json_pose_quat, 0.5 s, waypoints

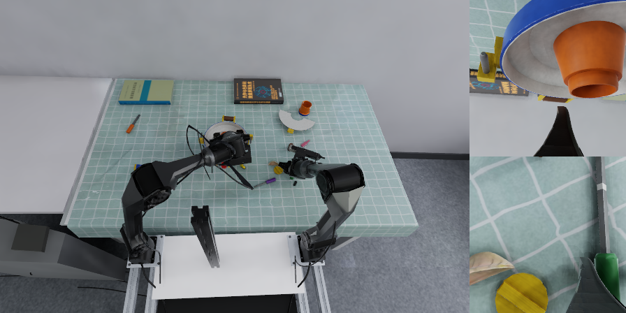R 316 -288 19, 40 -21 -89, -41 -91 3, 32. L 365 3 199, 70 11 -71, -16 99 0, 58. Camera -194 -8 968, 52 -2 -85, -1 -100 2
{"right": {"position": [0.316, -0.288, 0.019], "rotation": [0.063, 0.952, -0.200, 0.225], "gripper": 0.032}, "left": {"position": [0.365, 0.003, 0.199], "rotation": [0.383, -0.077, 0.920, 0.029], "gripper": 0.058}}

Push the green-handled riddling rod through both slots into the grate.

{"right": {"rotation": [0.060, 0.952, -0.201, 0.224], "gripper": 0.000}, "left": {"position": [0.366, 0.003, 0.199]}}
